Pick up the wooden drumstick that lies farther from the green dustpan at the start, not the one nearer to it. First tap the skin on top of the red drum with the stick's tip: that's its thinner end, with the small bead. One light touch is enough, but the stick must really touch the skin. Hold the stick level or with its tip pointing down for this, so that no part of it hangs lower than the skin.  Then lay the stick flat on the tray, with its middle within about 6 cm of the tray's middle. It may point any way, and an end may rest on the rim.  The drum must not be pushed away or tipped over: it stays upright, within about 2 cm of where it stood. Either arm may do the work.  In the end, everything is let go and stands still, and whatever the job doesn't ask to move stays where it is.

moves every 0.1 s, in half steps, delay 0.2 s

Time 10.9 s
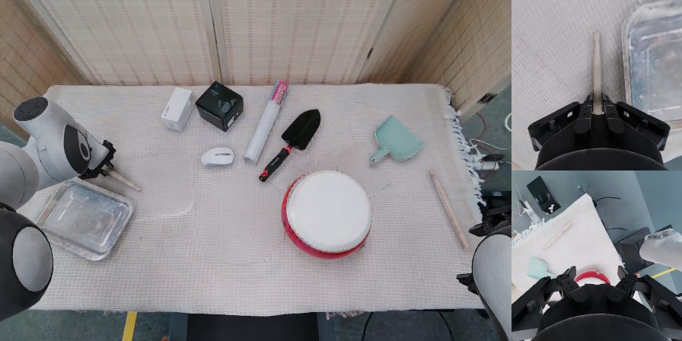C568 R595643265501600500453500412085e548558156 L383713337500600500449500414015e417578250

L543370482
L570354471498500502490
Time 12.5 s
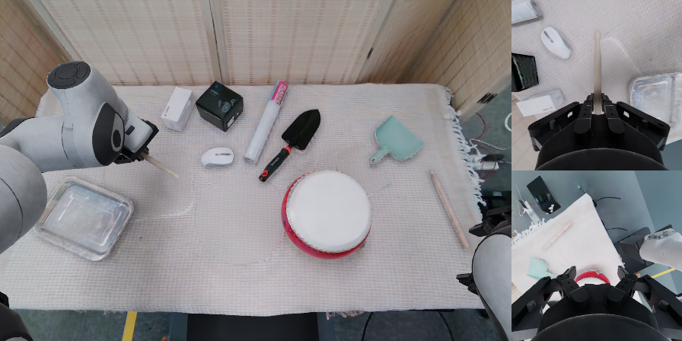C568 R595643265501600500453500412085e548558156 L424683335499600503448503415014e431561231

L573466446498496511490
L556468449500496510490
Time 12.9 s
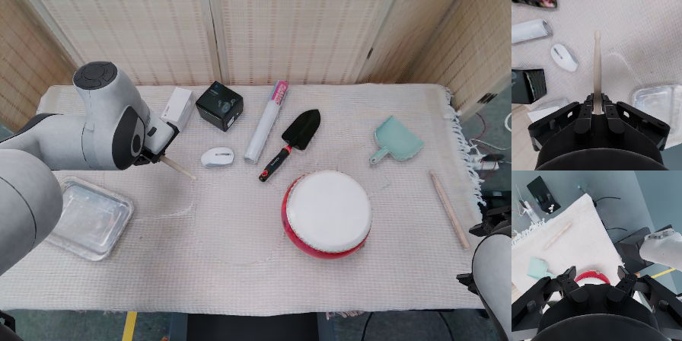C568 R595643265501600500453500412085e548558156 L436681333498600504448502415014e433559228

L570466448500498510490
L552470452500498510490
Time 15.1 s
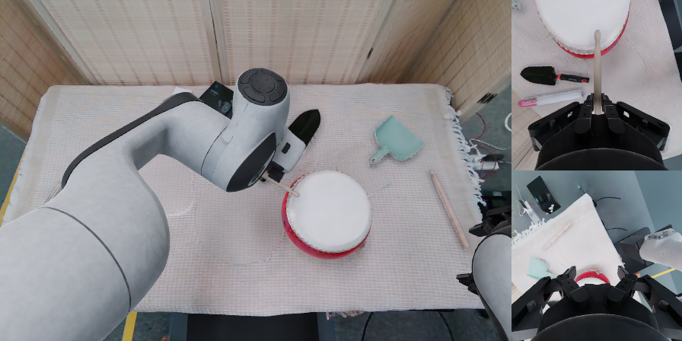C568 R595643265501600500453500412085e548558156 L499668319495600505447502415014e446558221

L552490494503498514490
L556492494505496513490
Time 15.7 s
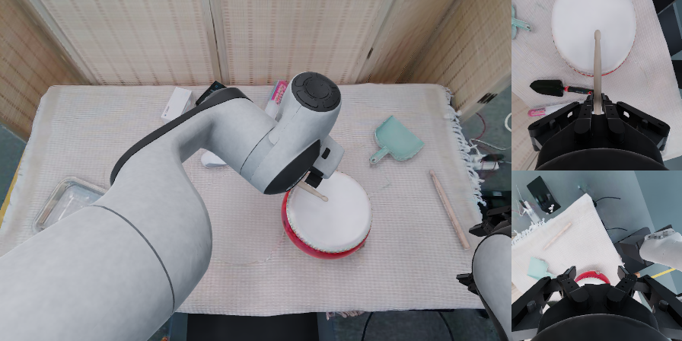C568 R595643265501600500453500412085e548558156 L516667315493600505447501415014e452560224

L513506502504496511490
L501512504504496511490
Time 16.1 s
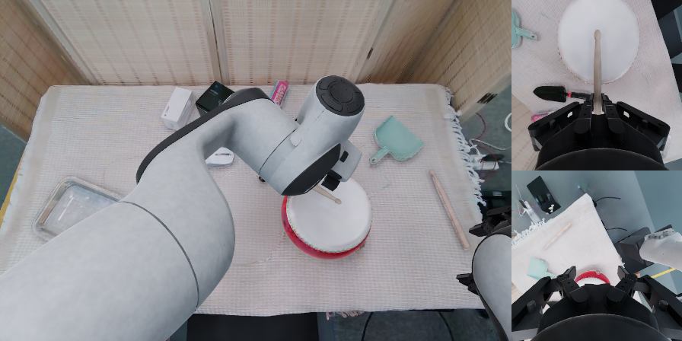C568 R595643265501600500453500412085e548558156 L521668315493600505447500415014e454562226

L489506504512496520490
L489504504514496522490
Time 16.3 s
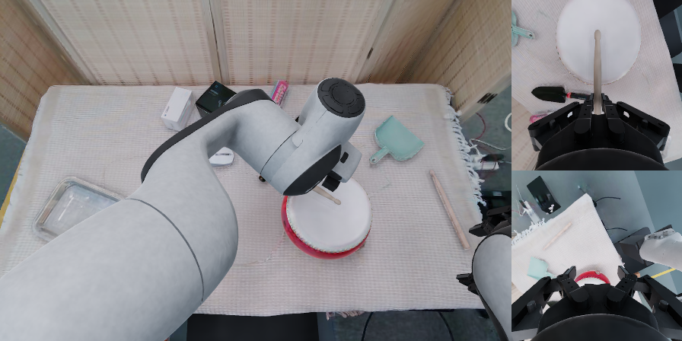C568 R595643265501600500453500412085e548558156 L521670315491599505447500415014e455563227

L489502504514496522490
L485502505512496522490
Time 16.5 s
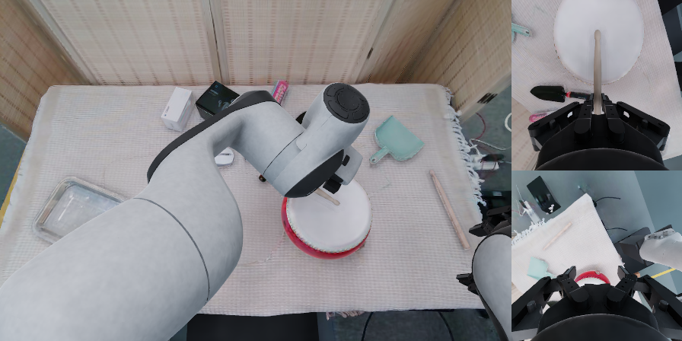C568 R595643265501600500453500412085e548558156 L522671315489599507447500415014e456563227

L483502505512496522490
L481502508514496522490
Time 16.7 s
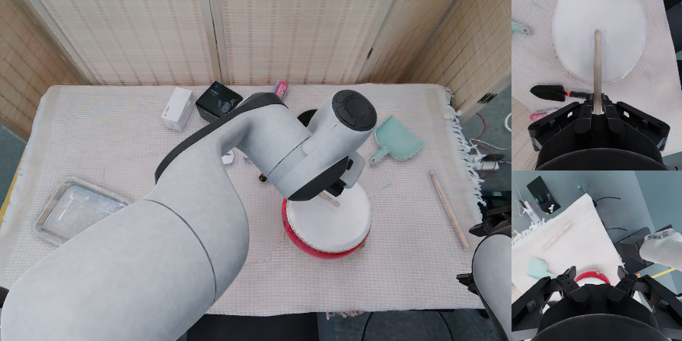C568 R595643265501600500453500412085e548558156 L522672314486599509447500415014e457564227

L481502510514496522490
L481502510514496522490
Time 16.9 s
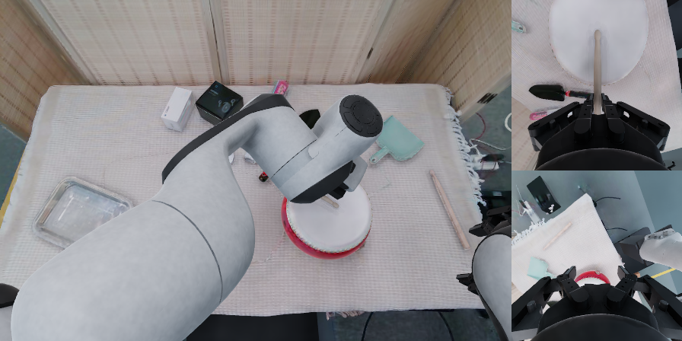C568 R595643265501600500453500412085e548558156 L522673314483598510447500415014e457564227

L481500510514496522490
L481500510514496522490
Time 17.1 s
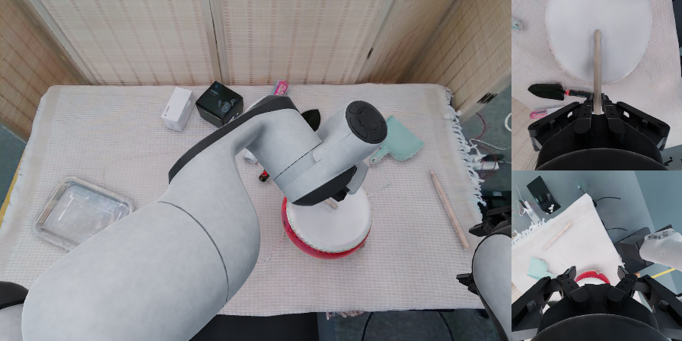C568 R595643265501600500453500412085e548558156 L522674314480597512447499415014e458565228

L500500500500500500490
L500500500500500500490
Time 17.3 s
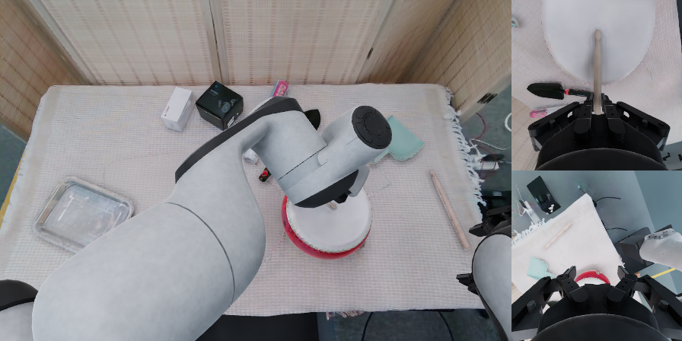C568 R595643265501600500453500412085e548558156 L522674314478597513447499415014e459565228

hold
L494498501
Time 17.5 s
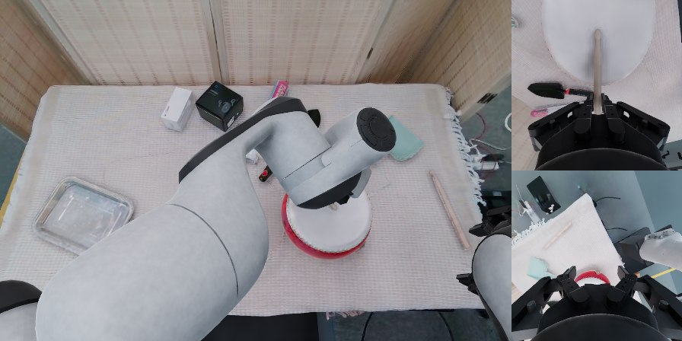C568 R595643265501600500453500412085e548558156 L523675314479597513447500415014e459565228

L494498501
L492476501
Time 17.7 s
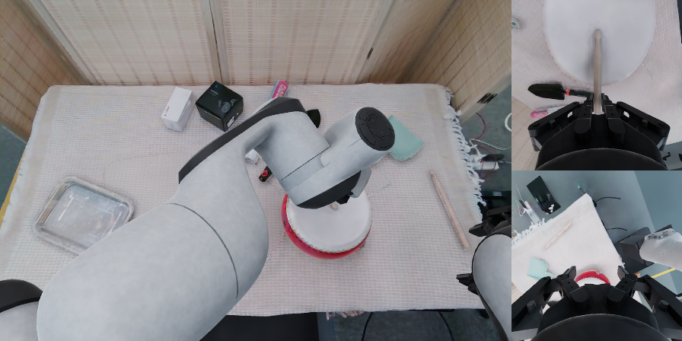C568 R595643265501600500453500412085e548558156 L523675314479597513447500415014e459565228

L490456502
L467434498500502502490
L442418492498504500490
L412426484
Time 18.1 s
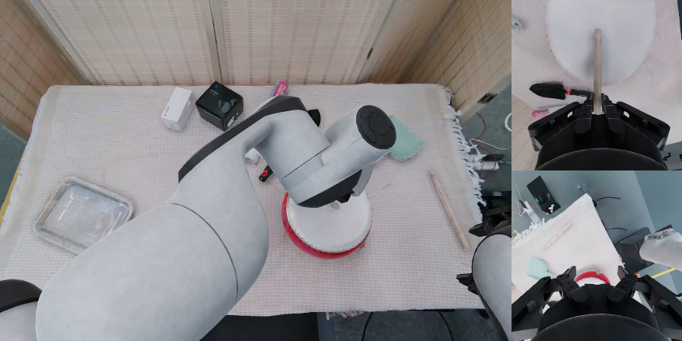C568 R595643265501600500453500412085e548558156 L523673315479597513446500416014e459565227

L390438478498506500490
L378458468498506500490
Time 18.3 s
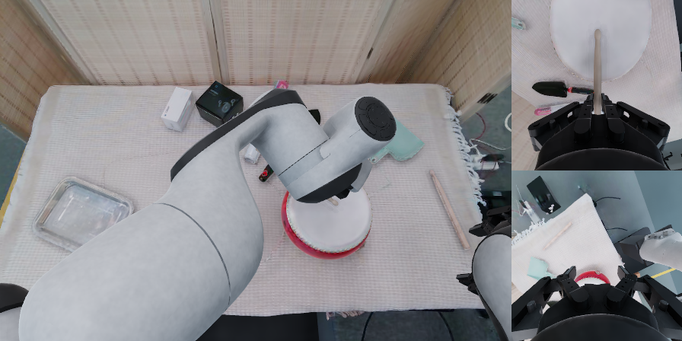C568 R595643265501600500453500412085e548558156 L520668317480597513445500416014e457563226

L375478460498506500490
L379490459500506498490
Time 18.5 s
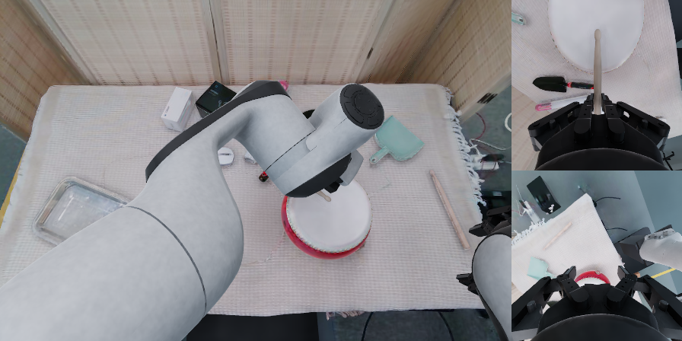C568 R595643265501600500453500412085e548558156 L513664317480597512444499417014e453561223

L381498459500508498490
L410496462
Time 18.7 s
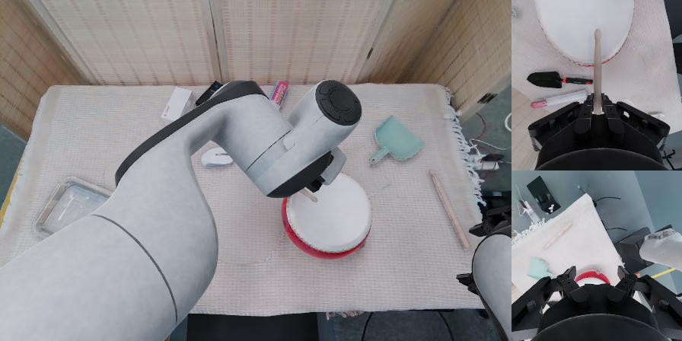C568 R595643265501600500453500412085e548558156 L505664316480597512442499418014e450558220

L410498462500506498490
L410498462500506498490
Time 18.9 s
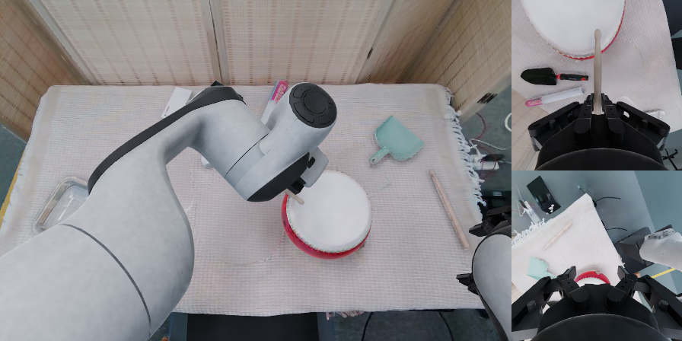C568 R595643265501600500453500412085e548558156 L498665316481597512441498419014e447557218

L397502462500506498490
L416498463
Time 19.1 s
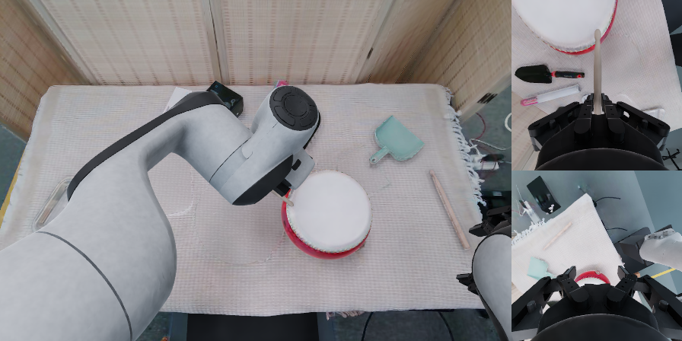C568 R595643265501600500453500412085e548558156 L493666315482598512439498420014e445556216

L412500463500504498490
L410500462499506496490
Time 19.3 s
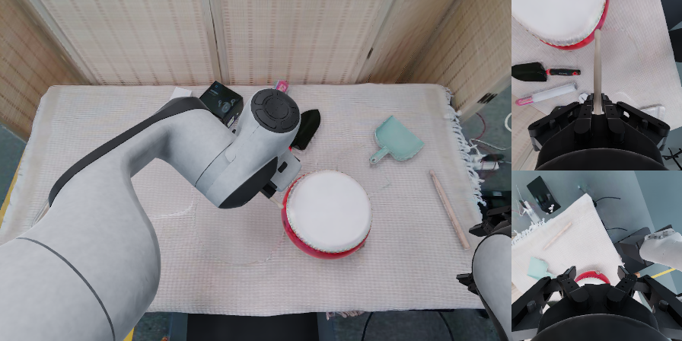C568 R595643265501600500453500412085e548558156 L486667315482598511439498421014e443555214

L399504462499508496490
L418500462501506496490
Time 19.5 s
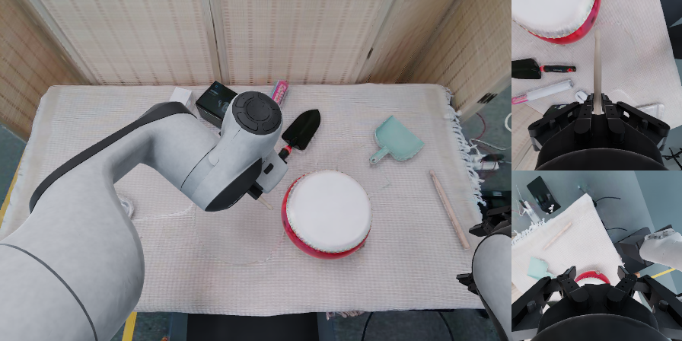C568 R595643265501600500453500412085e548558156 L481668314482598511437497422014e441554213

L413500461
L413500461501506496490
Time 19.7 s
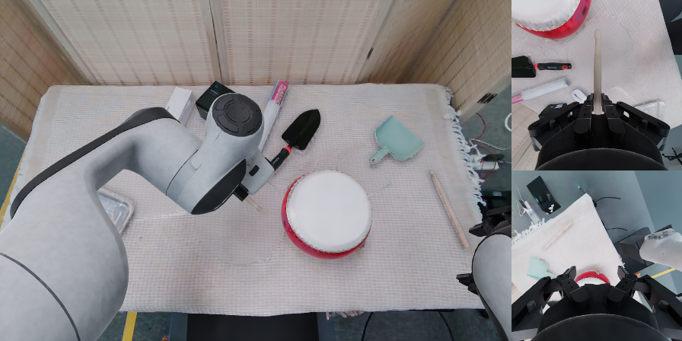C568 R595643265501600500453500412085e548558156 L475669314483598511436497423014e440553211

L405504459499508496490
L424500461499506496490
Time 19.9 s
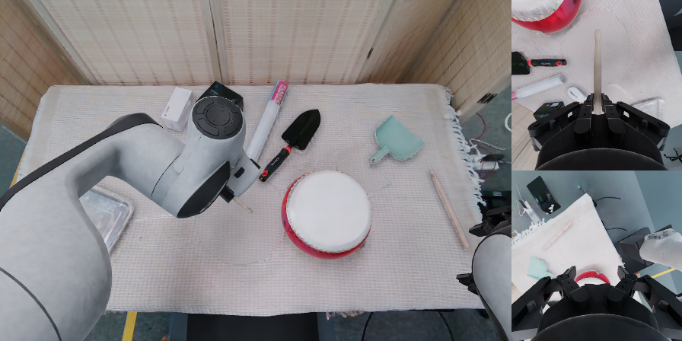C568 R595643265501600500453500412085e548558156 L469670313484598511435498424014e438553210

L420502462
L418502462499506496490
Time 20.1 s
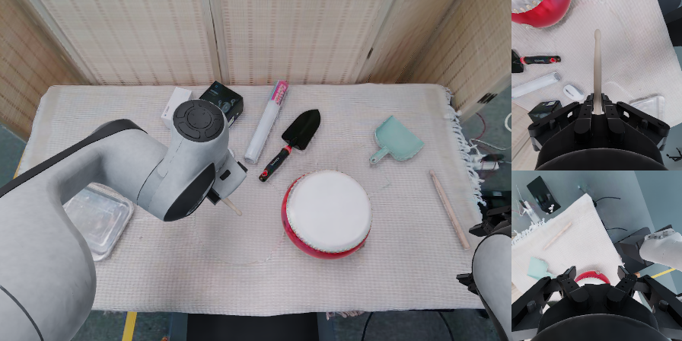C568 R595643265501600500453500412085e548558156 L463671312485598510434497425014e437552209

L409504460499508496490
L428502462499506496490
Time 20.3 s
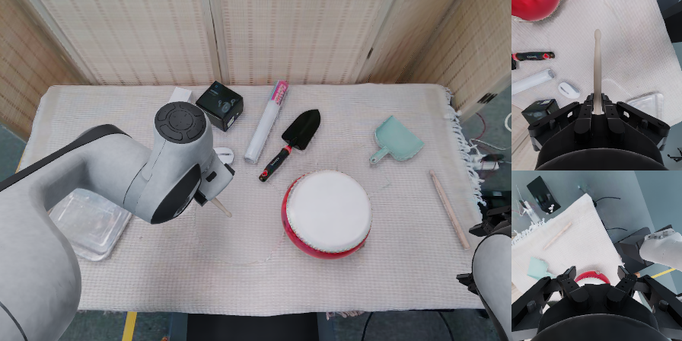C568 R595643265501600500453500412085e548558156 L458672312485598510433497426014e435552208

L426502461501504496490
L423504459501506496490
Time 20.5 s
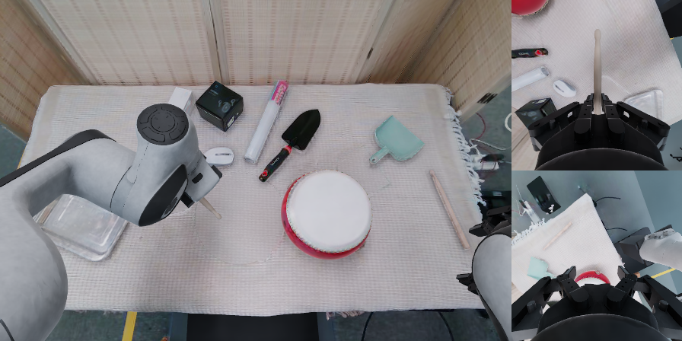C568 R595643265501600500453500412085e548558156 L451673311486598510431497427014e434552207

L415506459499508496490
L432502460499506496490
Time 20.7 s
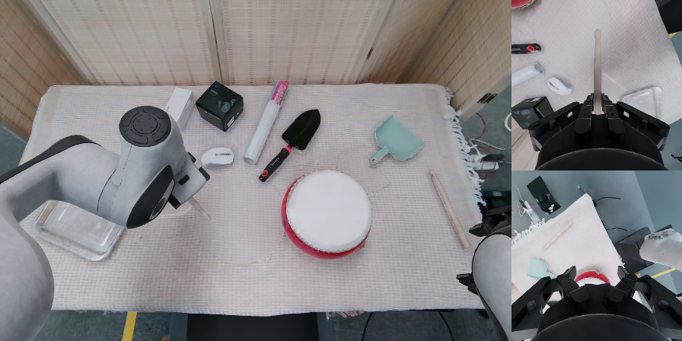C568 R595643265501600500453500412085e548558156 L446674311486599510431497428014e433551206

L430502460501504496490
L428504462501506494490
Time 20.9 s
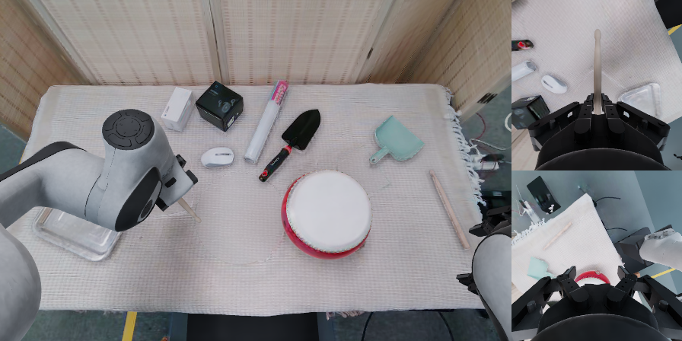C568 R595643265501600500453500412085e548558156 L439676310486599509429497429014e432551206

L419506460501508494490
L436504461499506496490
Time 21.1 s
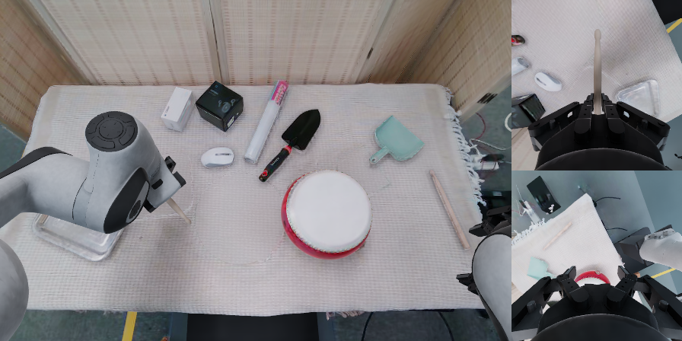C568 R595643265501600500453500412085e548558156 L434676310487599509428497430014e431551205

L434504461499504496490
L434504461499506494490
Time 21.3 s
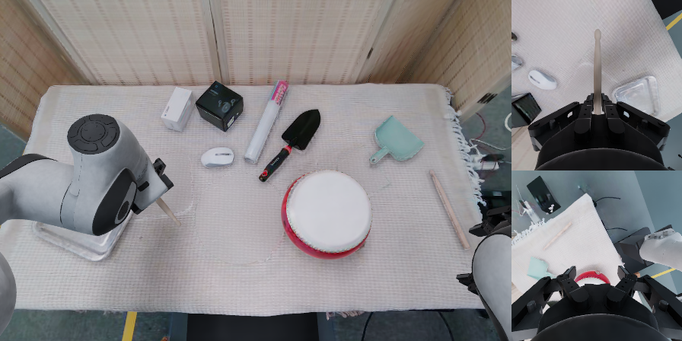C568 R595643265501600500453500412085e548558156 L427678309488599509427497431014e430551205

L426508463501508494490
L443506466501506496490
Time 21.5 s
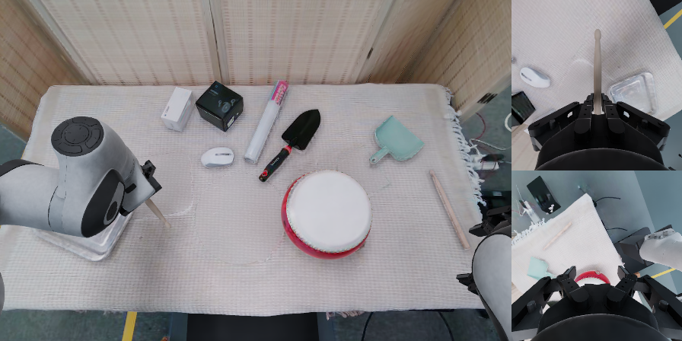C568 R595643265501600500453500412085e548558156 L422678308488599508426497432014e429551205

L439508465501504496490
L437512467499506494490
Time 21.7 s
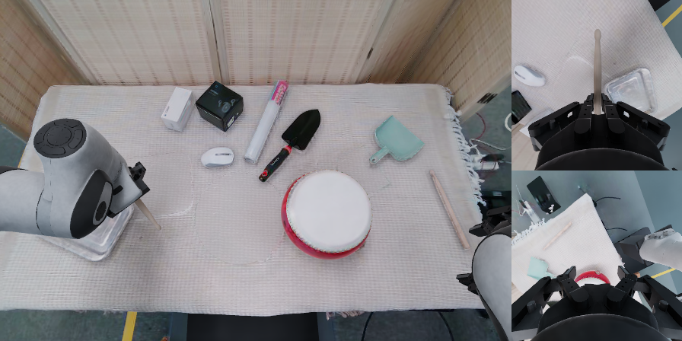C568 R595643265501600500453500412085e548558156 L415679307489599508425497434014e428551205

L427514467499508494490
L442514472499506496490
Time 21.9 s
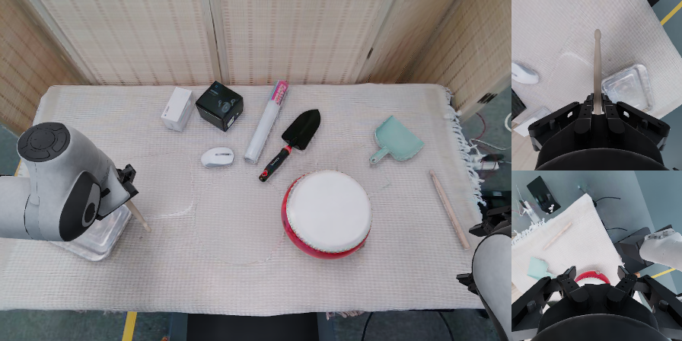C568 R595643265501600500453500412085e548558156 L411680306490599508424498435014e427551205

L438520473499506496490
L438526475497506496490
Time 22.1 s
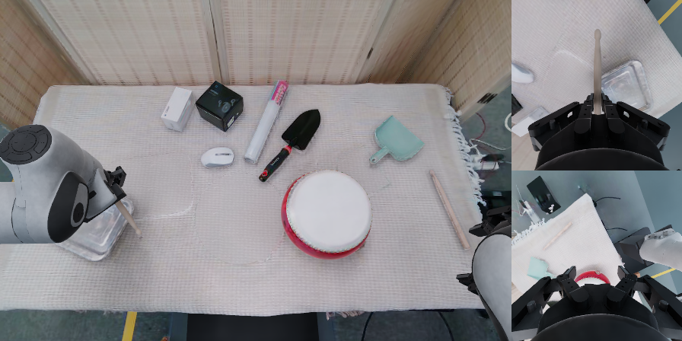C568 R595643265501600500453500412085e548558156 L404680305491599508423498436014e426551205

L428534475497506496490
L443530480497504496490
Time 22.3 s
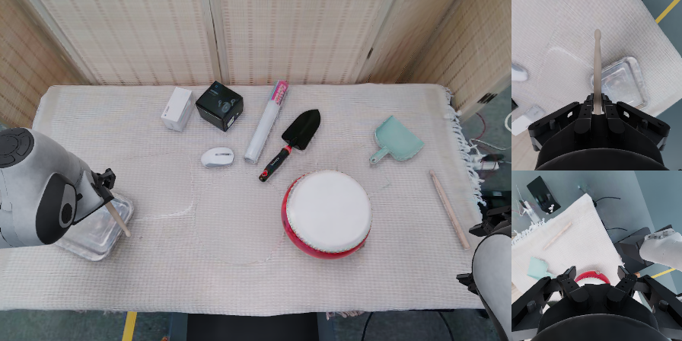C568 R595643265501600500453500412085e548558156 L400680304492599508422499437014e425551205

L440536483497506496490
L437540487497506496490
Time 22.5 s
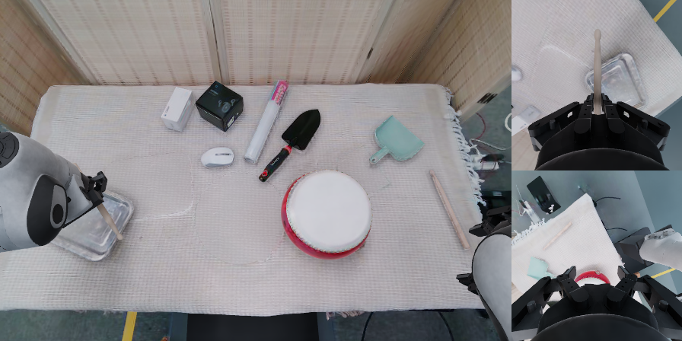C568 R595643265501600500453500412085e548558156 L394682303492599508421499438014e424552207

L425544489498508498490
L439536491496506499490
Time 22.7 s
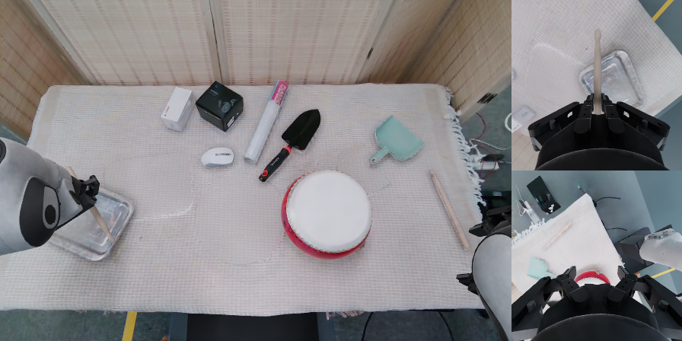C568 R595643265501600500453500412085e548558156 L390685302494599508420500439014e423552209

L442548492496506499490
L446556494496506499490
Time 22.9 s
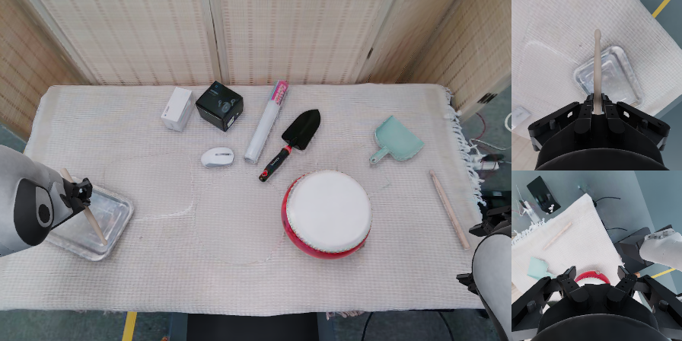C568 R595643265501600500453500412085e548558156 L383687301494600508419500441014e423553212

L448562495496506499490
L454574494496506499490
